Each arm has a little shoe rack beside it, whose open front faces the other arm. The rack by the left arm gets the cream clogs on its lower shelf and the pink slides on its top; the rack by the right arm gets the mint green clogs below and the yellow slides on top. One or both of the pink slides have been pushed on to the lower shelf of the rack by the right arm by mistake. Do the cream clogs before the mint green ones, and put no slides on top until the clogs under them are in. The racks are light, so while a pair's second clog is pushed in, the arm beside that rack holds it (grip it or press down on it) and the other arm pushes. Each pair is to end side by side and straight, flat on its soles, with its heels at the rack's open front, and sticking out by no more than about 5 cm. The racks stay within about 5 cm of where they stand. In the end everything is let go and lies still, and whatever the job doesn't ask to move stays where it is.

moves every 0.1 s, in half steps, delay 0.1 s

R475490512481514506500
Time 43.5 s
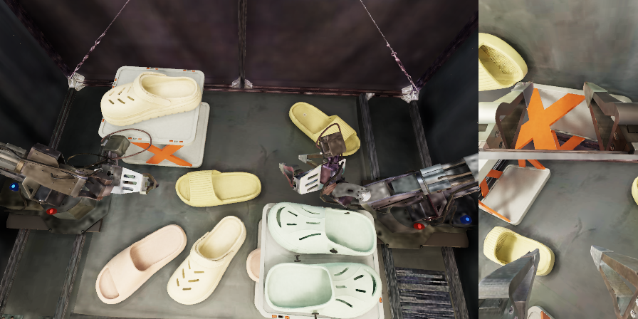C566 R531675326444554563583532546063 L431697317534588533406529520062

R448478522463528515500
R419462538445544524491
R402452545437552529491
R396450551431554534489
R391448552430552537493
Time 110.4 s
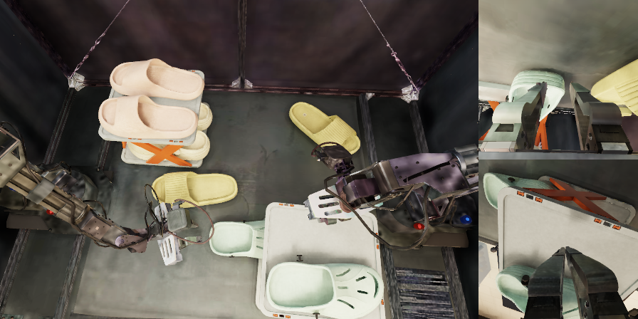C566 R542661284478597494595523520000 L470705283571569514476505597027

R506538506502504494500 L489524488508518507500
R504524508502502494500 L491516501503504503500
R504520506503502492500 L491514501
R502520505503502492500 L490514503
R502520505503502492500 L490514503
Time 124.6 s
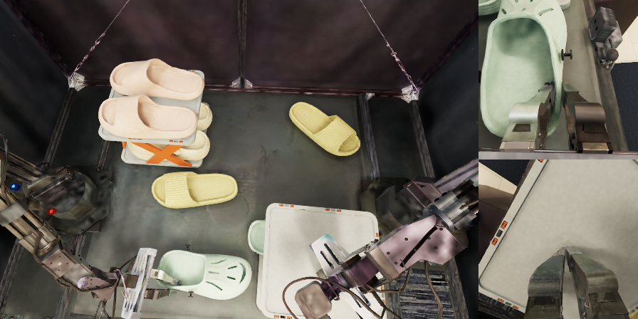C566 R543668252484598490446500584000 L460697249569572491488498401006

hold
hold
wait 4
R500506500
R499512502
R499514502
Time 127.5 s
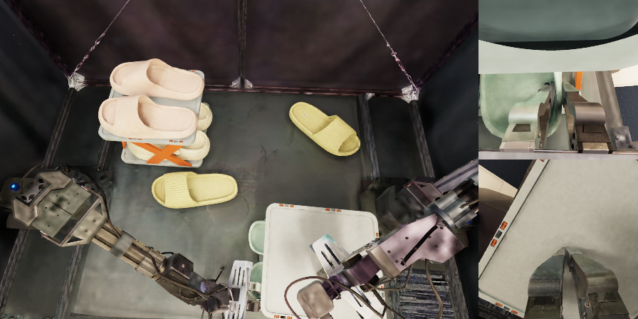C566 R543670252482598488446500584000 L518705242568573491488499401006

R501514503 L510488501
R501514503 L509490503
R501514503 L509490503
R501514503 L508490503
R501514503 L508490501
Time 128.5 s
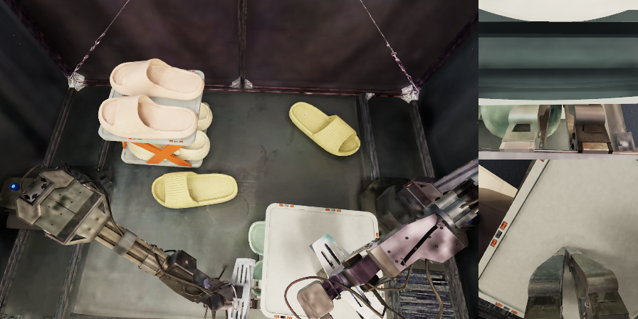C566 R543670252482598488446500584000 L519704244568573491490498401006

R501514503 L498496493
R501514503 L498496493
R501514503 L498496493
R501514503 L498496493
R501514503 L500494494
R501514503 L498496493
R501514503 L499496496
R501514503 L499496497
R501514503 L499498497
R501514503
R501512503
R501514503
R501514503
R501514504
R501514503
R501514503 L502496501
R503516503
R501484504 L501496498501500498514
R498450506 L500496500501500498514
R479440524502506501514 L500498500500500500510
R452434541500514506507
R415456570499524508508
R390478593499532510500
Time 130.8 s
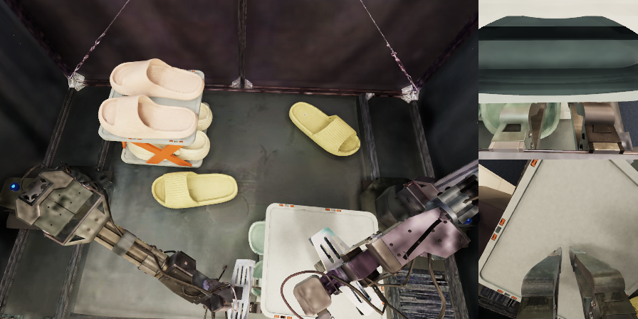C566 R540663256483598490449500586008 L519704243569572491489498401018

R376498608501534511510 L478474503
R373506611501534511508 L454450505
R375516612501532511511 L438422515503496499500
R376520614500530513508 L430414520506492502500
R382532616500530513511 L423402539512480502507
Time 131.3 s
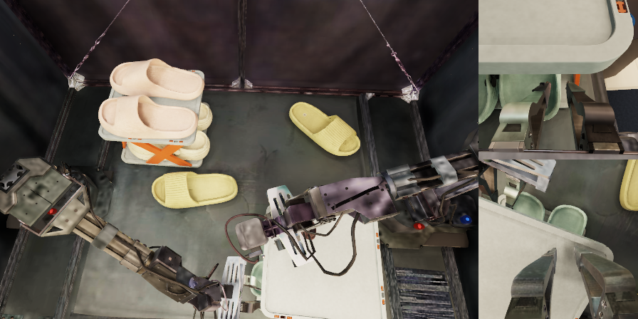C566 R515666278477597496470497595022 L513692244570571492491498400018

R386536617500528513507 L421394558516472503507
R390544619500526513506 L418390567518468502510
R393546620499526515500 L417392571516468501507
R397548621499526516500 L416396573516468501507
R397546621499524516500 L414396572515470501500
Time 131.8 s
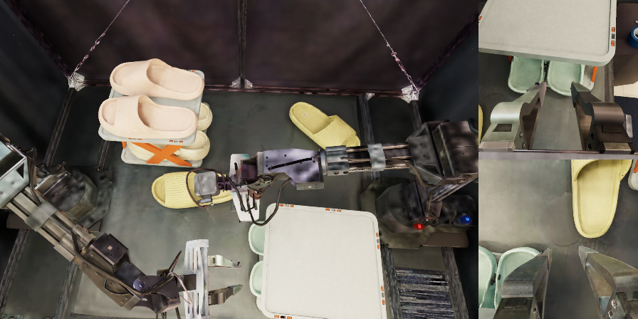C566 R492679302470596501489496599033 L497664256571569513511508401031

R403544617498524518500 L417402571513472500500
R408542614498522518500 L422406566513474500500
R425528595499518516500 L439430553511478499500
R442514575499514515500 L455450538509484499500
R464494543500508513500 L481478519508492501500
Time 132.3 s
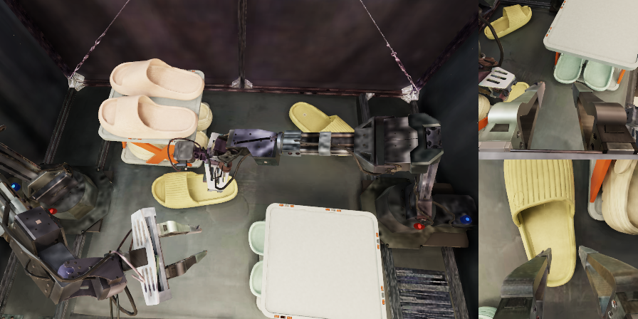C566 R475693323464593504504497600033 L480640270568566531530513406033

R479480524501504509500 L496500507506496502500
R485474514502502507500 L504512499505498504500
R489476513502502507500 L505514498
R491474514502502507500 L505514498
R492476512502502507500 L507516498
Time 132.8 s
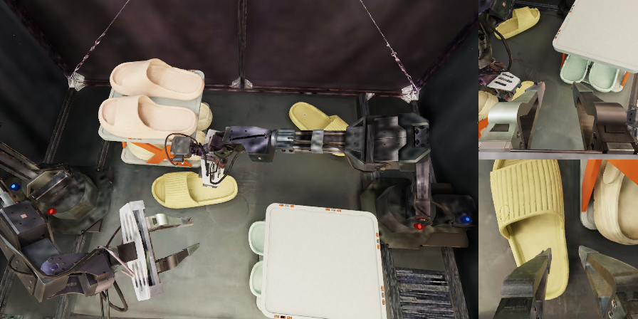C566 R472695326462592505506497600033 L477637272567566533533514407033

R494476513501502504500 L505516498
R494478511 L505512498
R497484508 L503508497
R499490502 L503504499
R500492500
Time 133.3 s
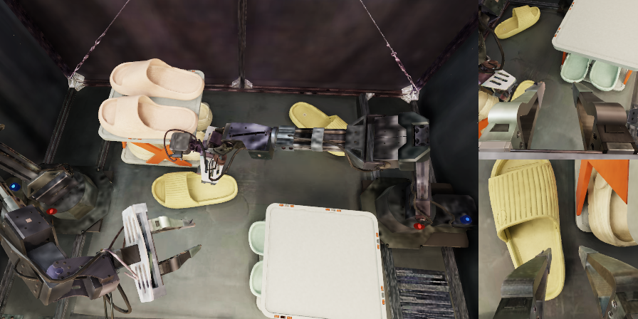C566 R471693328460592505507497600033 L478639271567566534532516407033

R500494500
hold
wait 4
R485528499
R470558496
R463582498
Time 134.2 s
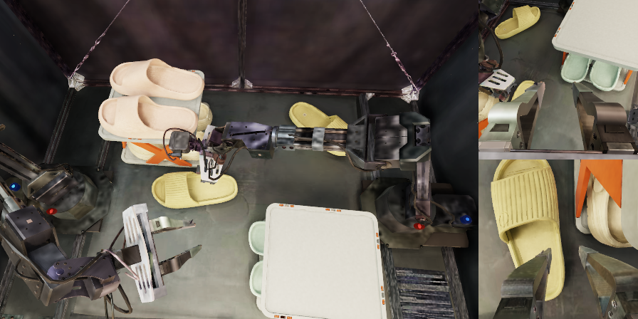C566 R470693328459591506507497600033 L478639271566566535532516407033

R465590497
R477564494501498498466
R488538492501498498466
R495524490501498498481
R497520490
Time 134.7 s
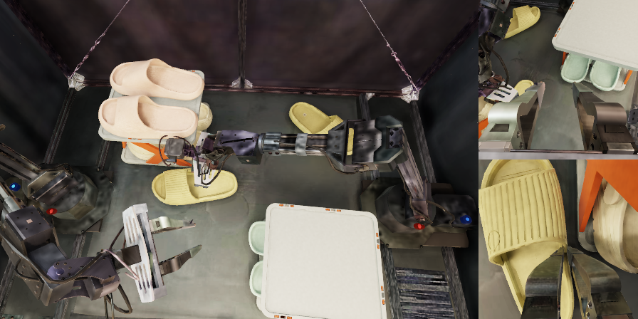C566 R465703329459591506507497600003 L478639271566566535532516407033

R497518490
R499520489
R501518492
R501494490
R503466492
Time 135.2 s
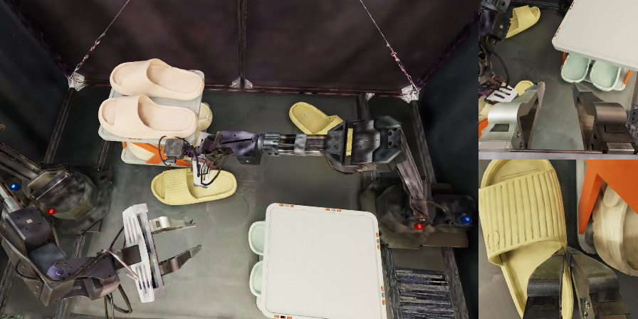C566 R464703329458591506507496600001 L478639271566566535532516407033

R501452492
R498440493
R497446501
R495454502500502506500
R495460502500502506500
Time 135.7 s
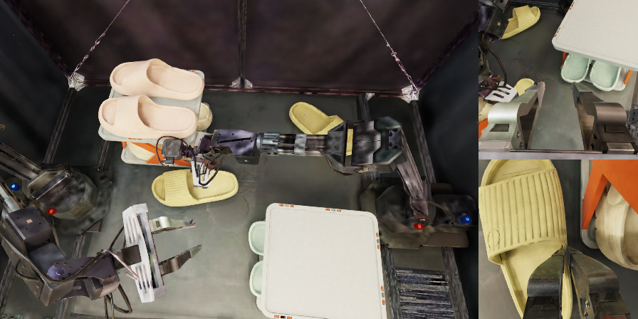C566 R465701328462592505505496600001 L478639271566566535532516407033

R495462502500502506500
R495462502500502506500
R495464502500502506500
R496472505
R497484503
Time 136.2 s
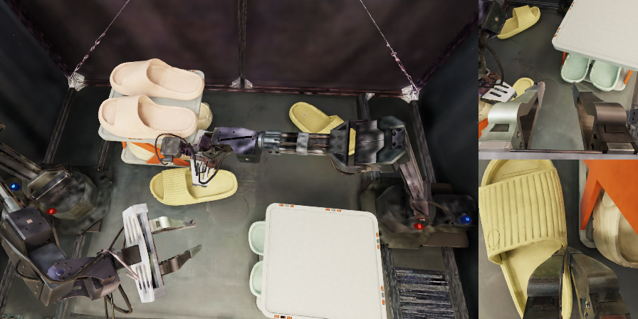C566 R465697328461592505505496600001 L478639271566566535532516407033

R501494503
hold
R499498504
hold
hold
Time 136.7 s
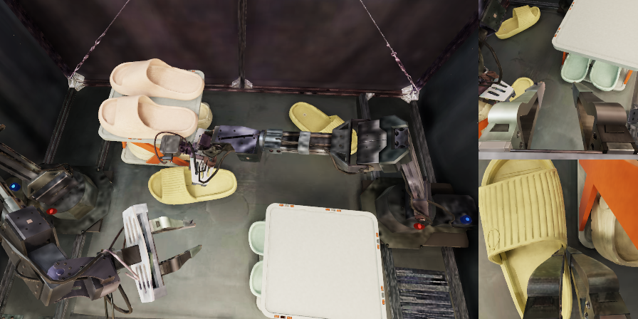C566 R464696328460591505506496600001 L478639271566566535532516407033

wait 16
R518474483501484498500
R536448468499470496500
R559404446499446496500
R573374434499428496500
R583368429497416497500
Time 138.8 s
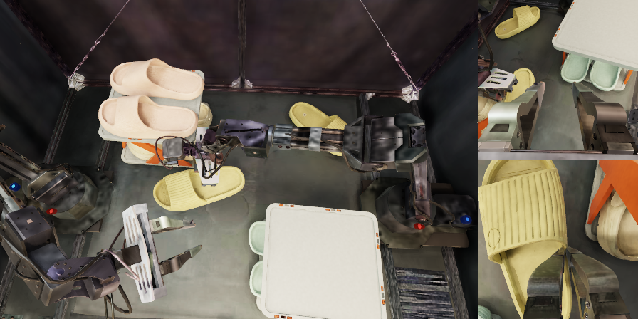C566 R470685322462592496481496598001 L478639271566566535532516407033

R591374425494412498500
R595390427496410499500
R596402425497408497500
R597418421496408499500
R597430419498406499500
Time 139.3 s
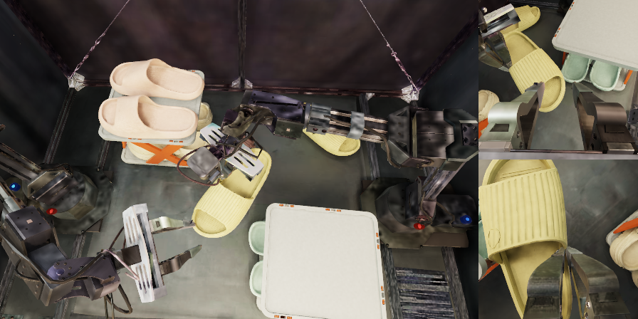C566 R490661307475593472422498562001 L478639271566566535532516407033

R598446417498406499500
R600458412498404499500
R603474410499404497500
R604488411498404495500
R605498415498404493500
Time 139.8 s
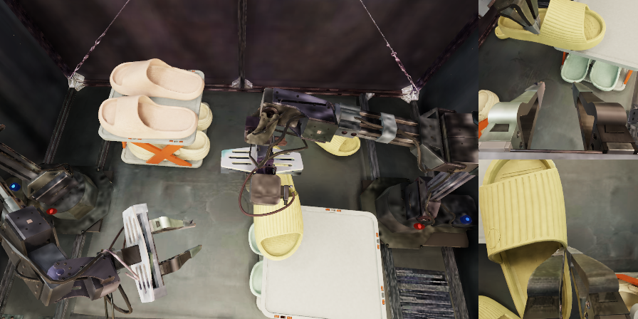C566 R510649292497593462400494494001 L478639271566566535532516407033

R606504420498402493500
R602512425499404491500
R601516429501404490500
R595526433501404490500
R591532438501402490500
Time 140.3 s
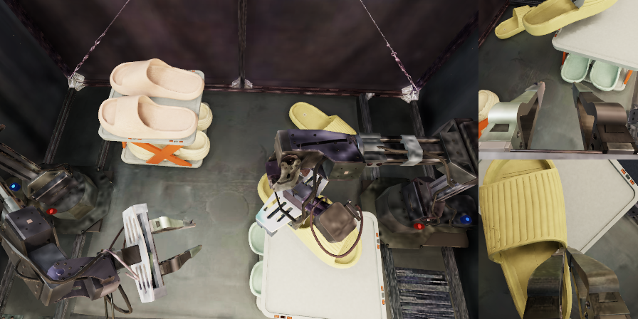C566 R530648277523593470431494428001 L478639271566566535532516407033

R576546450502418488500
R567556459502430488500
R546564476501456490500
R530566487501476492500
R519546494503488492500
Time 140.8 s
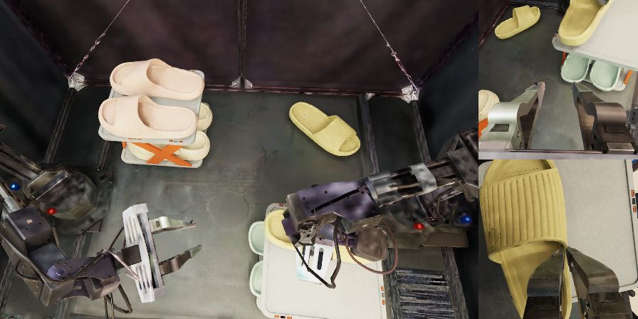C566 R542657267537592486476495403001 L478639271566566535532516407033

R513528498503494492500
R513516498503494492500
R513516498503494492500
R513514498503496492500
R513514498503496492500
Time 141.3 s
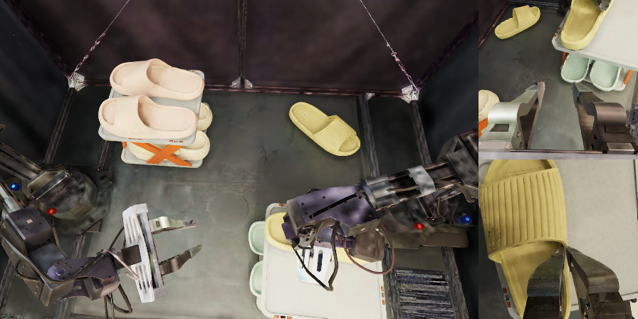C566 R542660267537592487477495403001 L478639271566566535532516407033

R511512498503496492500
R508508496500496494500
R505508498
R503506499
R502506501
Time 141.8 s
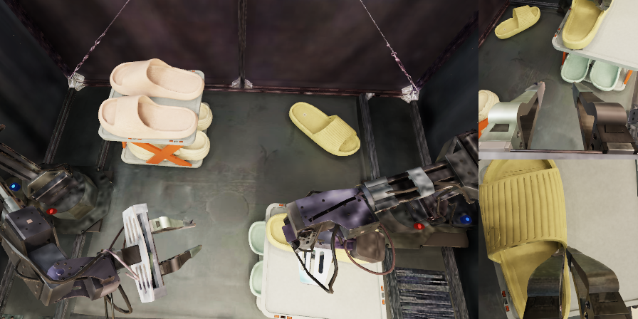C566 R543661267539591488479496402001 L478639271566566535532516407033

R500506500
R502504501
R502506501
R502506501
R502506501
R500506500
R502506501
R500506500
R500506500501500498516
R500506500501500498516
R500504500501500498510
R498496499
R497496501
R497496501
R497496501
R486466504
R472434507
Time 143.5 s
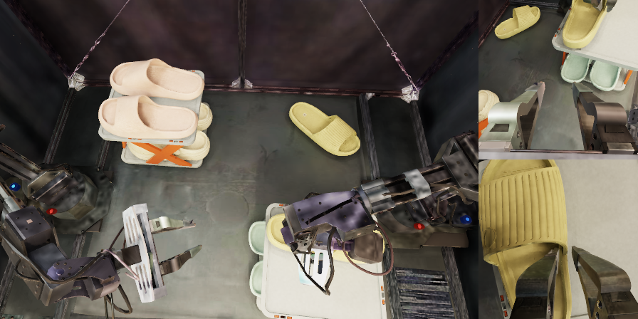C566 R544661267541590489480497402015 L478639271566566535532516407033

R471422517504512499500
R473424529508524496500
R481454549515550493500
R489480564521570488500
R493502576524582485505
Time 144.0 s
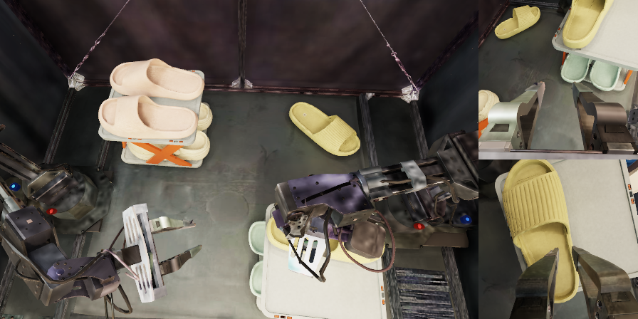C566 R539648272542590487462505408015 L478639271566566535532516407033

R496514581527584484505
R503524584527584482505
R506530589530582481500
R511534592532580479500
R512538595533580478500
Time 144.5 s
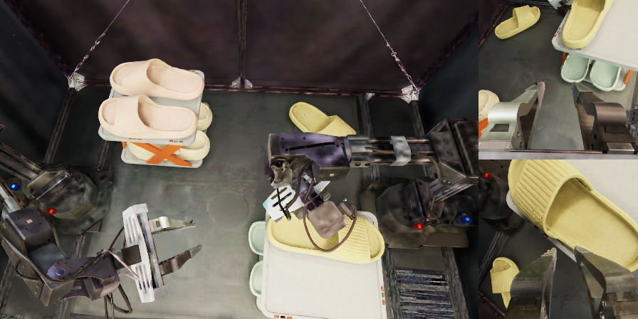C566 R539653289544587480418531452022 L478639271566566535532516407033

R512540595533582478505
R512544595532582479505
R513546593531582479505
R513546591531582477500
R515546592531582477500
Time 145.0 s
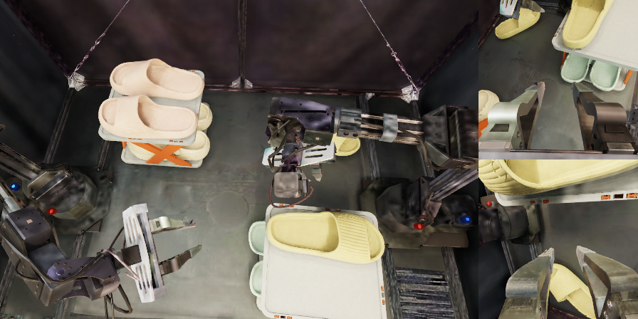C566 R542661309544586474415549519028 L478639271566566535532516407033

R517548592531580477500
R521548594531582479505
R521548594531582479505
R523548593531582479500
R523552593531582479500
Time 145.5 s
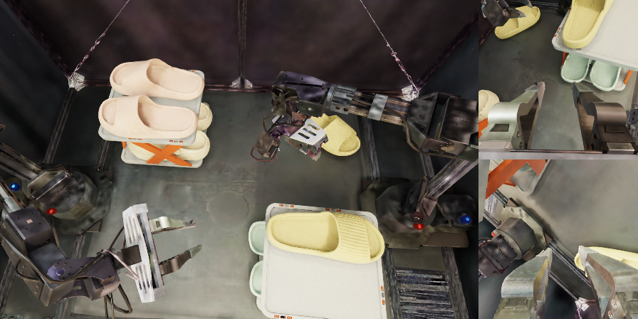C566 R545670326542585469450550571033 L478639271566566535532516407033

R526550591531582479500
R528550592529582478500
R530548593528582480500
R530548593527582482500
R529548594529582483500
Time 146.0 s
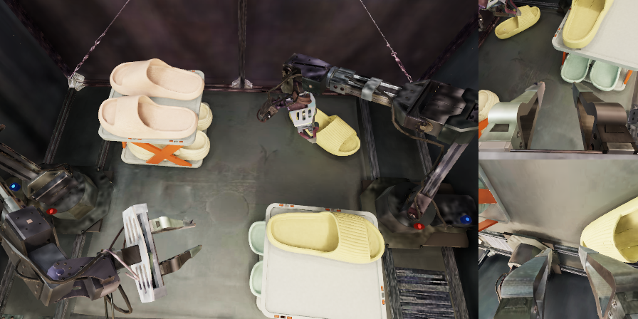C566 R551682347535586463520532593033 L478639271566566535532516407033

R529546594529582483500
R521536579524568487500
R518530565518554491500
R510516539511530498500
R503504522508514501500
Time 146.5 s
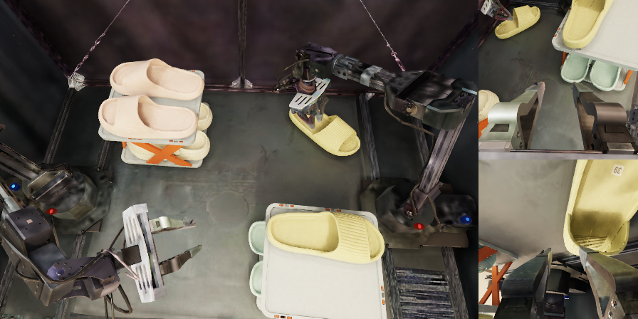C566 R556692363527588461567512573033 L478639271566566535532516407033

R499498510504504501500
R499496508
R499496508
R497494509
R500496506
R501498504
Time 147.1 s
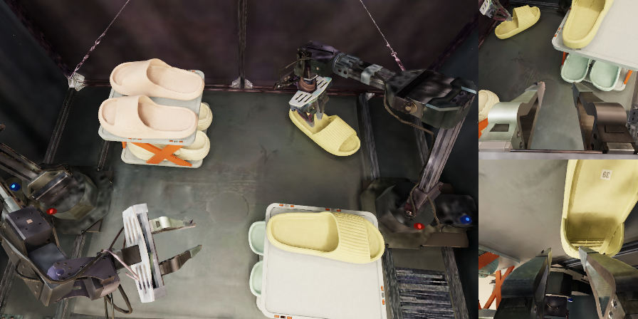C566 R556692364525589462569511571033 L478639271566566535532516407033

hold
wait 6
R510528489
R522558480500502500500
R525574470
R526572469
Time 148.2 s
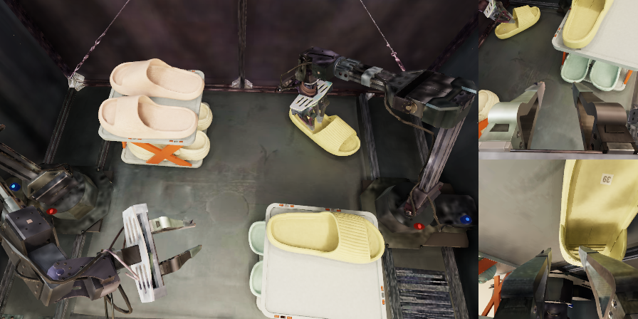C566 R557698363524590463570510571033 L478639271566566535532516407033

R517546476498500499467
R510524482498500499467
R506512487498500499481
R507508492499498497495
R508506490
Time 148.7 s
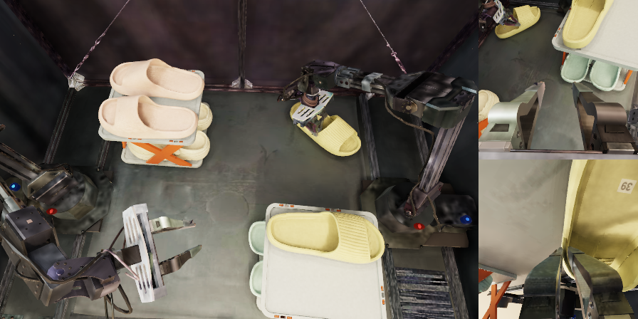C566 R559704361523590463571510570005 L478639271566566535532516407033

R507506492
R507482492
R504456493
R501444496
R497440501
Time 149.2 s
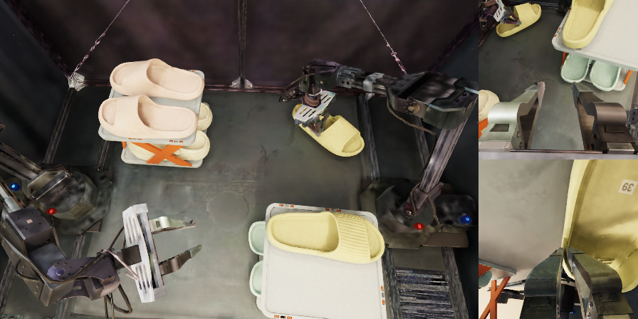C566 R561702359525589462571510570005 L478639271566566535532516407033

R492456506
R492474506
R491486508
R492488506
R492488506
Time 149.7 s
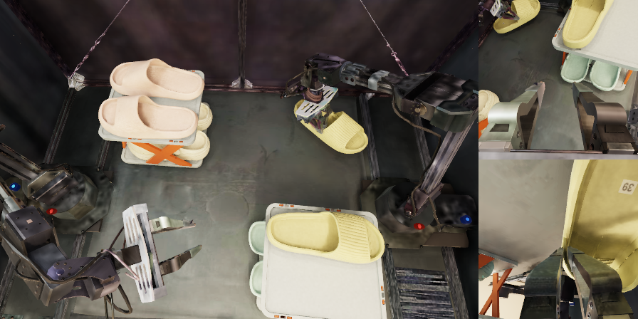C566 R561697359525589462570510570005 L478639271566566535532516407033

R492488506
R494490504
R497492503
hold
hold
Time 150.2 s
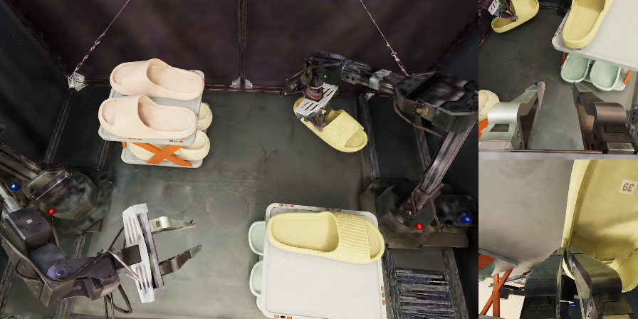C566 R560695360524590463570510570005 L478639271566566535532516407033

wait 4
R490478473498496499496
R480454449498492499496
R466424414499486497496
R462410390498482495496
R462404375497478497496
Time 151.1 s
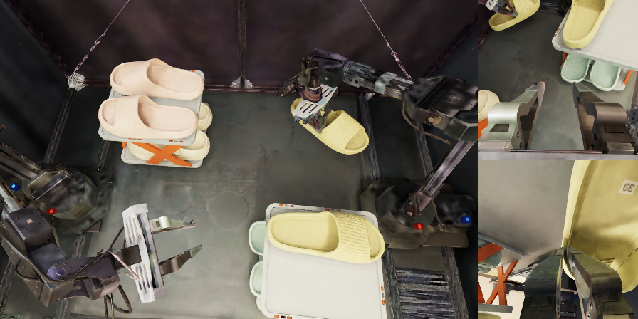C566 R556685351526590465567509574005 L478639271566566535532516407033

R465402374497476497496
R471402376496478499496
R471402376498478499496
R477406376499478497496
R478406372499480497496
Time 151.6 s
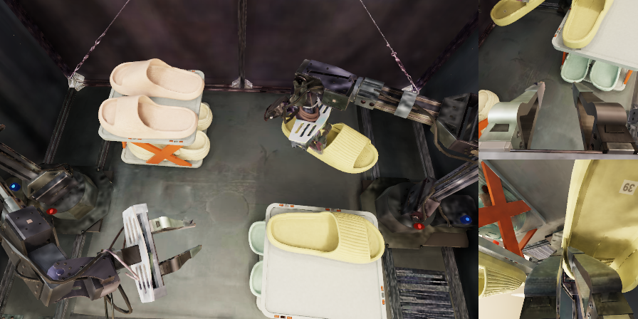C566 R549665327532589469556509583005 L478639271566566535532516407033

R483408370499480497496
R486412368499480497496
R487424360497476501496
R487434354497472503496
R487452347495476502496
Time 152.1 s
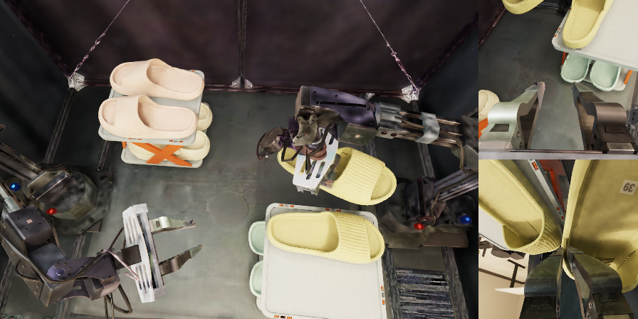C566 R544643294537590475541508591005 L478639271566566535532516407033

R488468344496480501496
R487488341497490497496
R486498337498498495496
R488522344498498493496
R488540350498494493496
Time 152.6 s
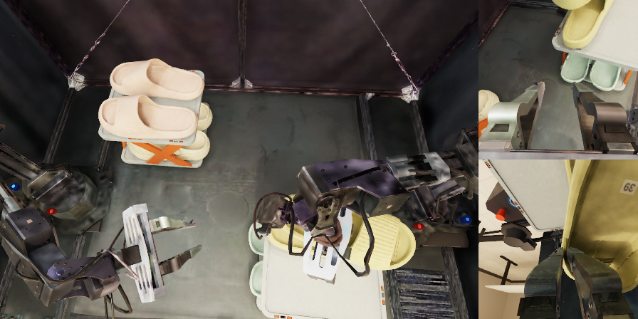C566 R543636260538590477534509594005 L478639271566566535532516407033

R487576384499480497496
R489604414500466500496
R491610446500468500496
R493602466503476499496
R494586481503486497496
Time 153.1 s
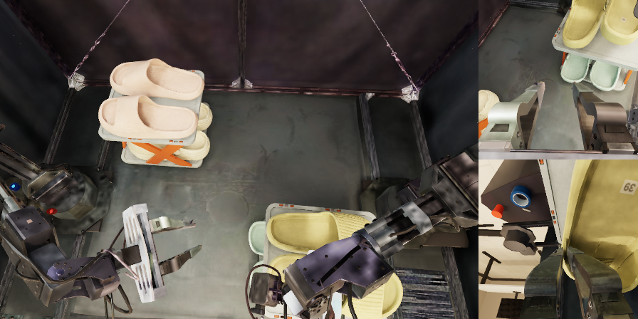C566 R541651239540590483517511598005 L478639271566566535532516407033

R498578487503492497496
R501554492
R501532496
R503520497
R503518499
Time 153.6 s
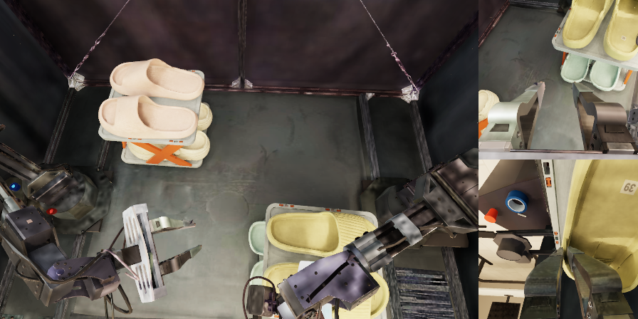C566 R540660237540590486513510599005 L478639271566566535532516407033

R501518498
R501516498
R503512499
R504510499
R503508499
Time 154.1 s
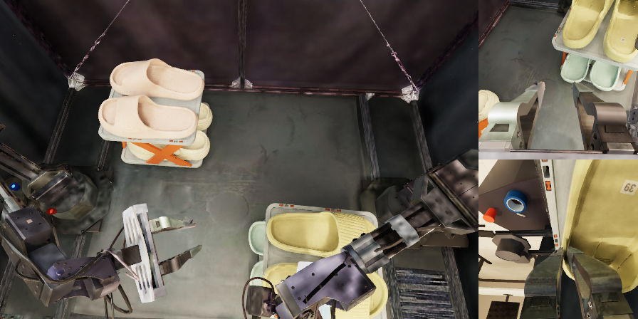C566 R540661237541590486513509599005 L478639271566566535532516407033

R501506498
R500506500
R501504498
R501504498
R503504499
R501504498
R501504498
R501504498
R503506499
R501504498
R501504498
R503504499
R503504499
R501504498501500498514
R501504498501500498512
R502504501501500498508
hold
R499496502
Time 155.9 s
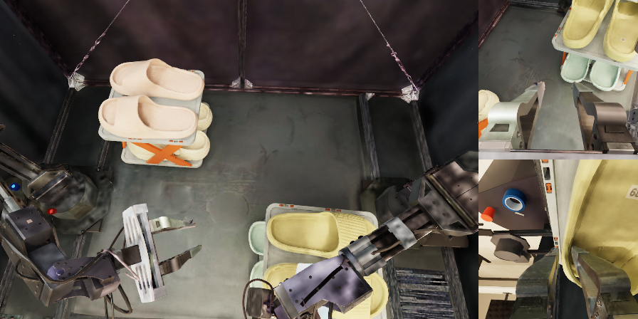C566 R541663237543589487512509599015 L478639271566566535532516407033

R499496502
R486464504
R474432508
R476420515
R480420523497504503500
R517430542499504502518
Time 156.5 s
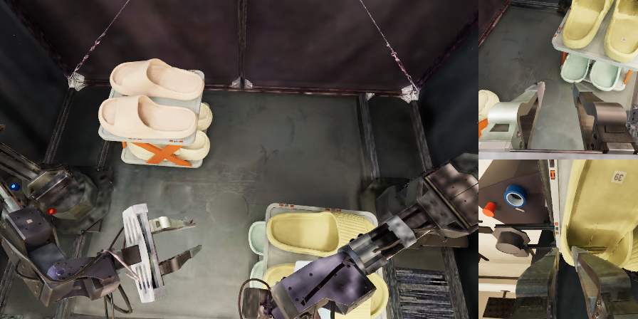C566 R539653238543589487510509599015 L478639271566566535532516407033

R551436560500504500518
R561444561500504500510
R556458553
R531478532
R513490517
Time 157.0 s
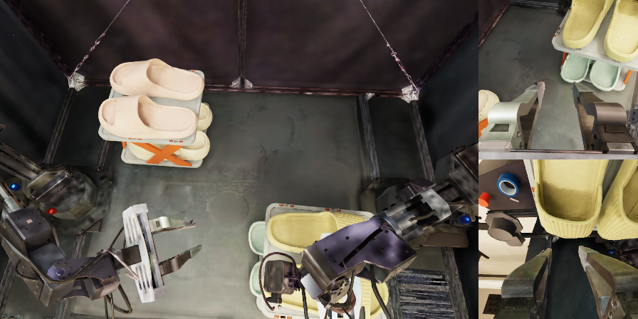C566 R548641247543589487511509599033 L478639271566566535532516407033

R501498509
R499498508
R497498508
hold
hold
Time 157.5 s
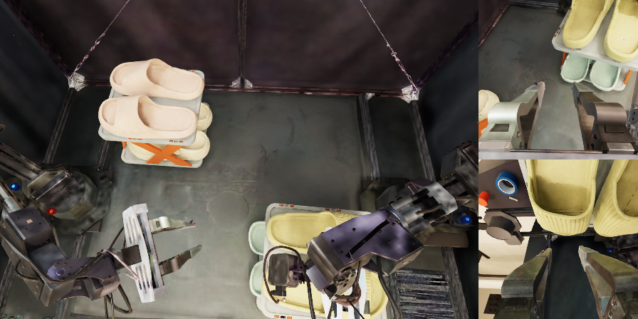C566 R549641249543589486512509599033 L478639271566566535532516407033

hold
hold
hold
hold
hold
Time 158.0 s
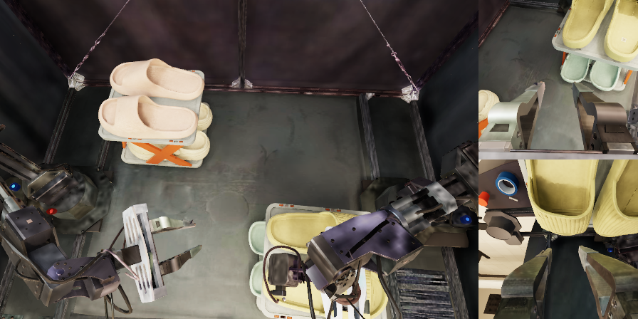C566 R549641249543589486512509599033 L478639271566566535532516407033

hold
hold
hold
hold
hold
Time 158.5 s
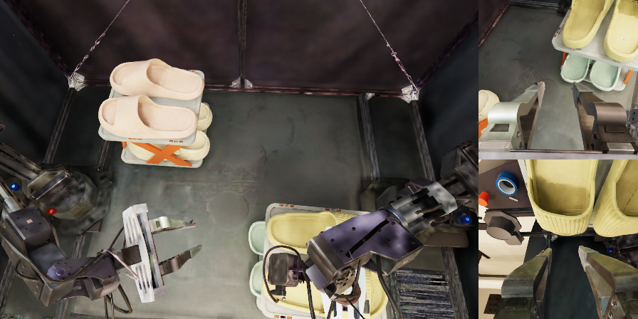C566 R549641249543589486512509599033 L478639271566566535532516407033

hold
hold
